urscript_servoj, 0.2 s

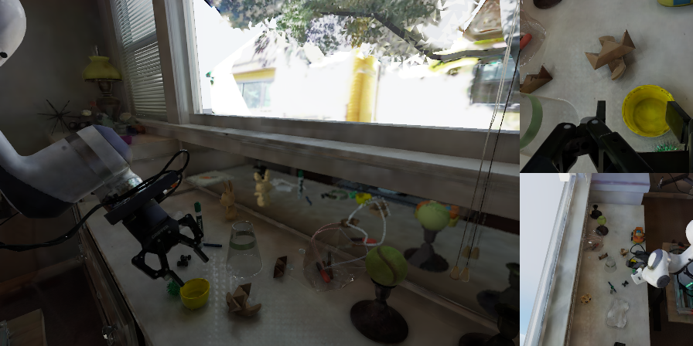R joints 12 -8 4 -161 -76 134 -7, 389 -23 66, 34 -61 -71, -93 -11 -35, 60. Camera 208 -444 396, 63 72 -28, 75 -66 -2
servoj([0.2058, -0.1431, 0.0632, -2.8129, -1.3313, 2.3461, -0.1293])
rq_move(81)

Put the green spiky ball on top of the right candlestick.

servoj([0.1984, -0.3207, 0.0056, -2.8877, -1.0259, 2.4815, 0.1732])
